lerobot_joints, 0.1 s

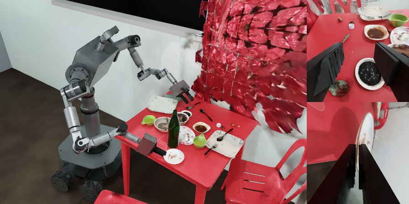R joints 144 -44 -123 -99 -6 54 -19, 547 -328 49, 91 9 -40, 40 3 92, 4. L joints 34 80 -71 -94 1 57 -25, 579 197 119, 77 -38 -52, -44 -90 0, 47. Camera 893 -1480 1259, -28 78 -56, 94 34 0
{"right_j1.pos": 144.4, "right_j2.pos": -44.2, "right_j3.pos": -123.3, "right_j4.pos": -99.3, "right_j5.pos": -6.1, "right_j6.pos": 53.5, "right_j7.pos": -18.9, "right_grip.pos": 6, "left_j1.pos": 34.3, "left_j2.pos": 79.8, "left_j3.pos": -70.6, "left_j4.pos": -94.3, "left_j5.pos": 0.8, "left_j6.pos": 56.7, "left_j7.pos": -25.5, "left_grip.pos": 66}

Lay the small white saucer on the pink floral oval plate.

{"right_j1.pos": 140.1, "right_j2.pos": -41.8, "right_j3.pos": -122.5, "right_j4.pos": -105.2, "right_j5.pos": -9.3, "right_j6.pos": 52.5, "right_j7.pos": -15.8, "right_grip.pos": 0, "left_j1.pos": 34.3, "left_j2.pos": 79.8, "left_j3.pos": -70.6, "left_j4.pos": -94.3, "left_j5.pos": 0.8, "left_j6.pos": 56.7, "left_j7.pos": -25.5, "left_grip.pos": 67}
